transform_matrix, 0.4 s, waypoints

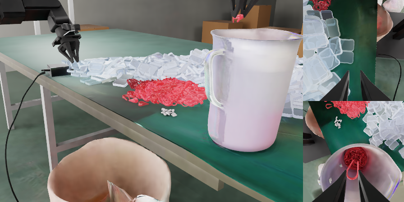R 447 -295 297, 10 25 -96, 94 -35 0, 21. L 366 390 87, 6 -55 -83, -100 -10 0, 19. Camera -161 -726 337, 60 73 -33, 77 -63 1
right matrix: 0.332 0.938 0.095 0.447 0.904 -0.346 0.251 -0.295 0.269 0.003 -0.963 0.297; gripper: 0.021
left matrix: 0.082 -0.995 0.055 0.366 -0.831 -0.099 -0.548 0.390 0.551 -0.001 -0.835 0.087; gripper: 0.019

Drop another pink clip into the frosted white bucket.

right matrix: 0.329 0.940 0.088 0.452 0.910 -0.340 0.238 -0.310 0.254 0.002 -0.967 0.299; gripper: 0.015
left matrix: 0.081 -0.995 0.055 0.366 -0.831 -0.098 -0.548 0.390 0.551 -0.002 -0.835 0.086
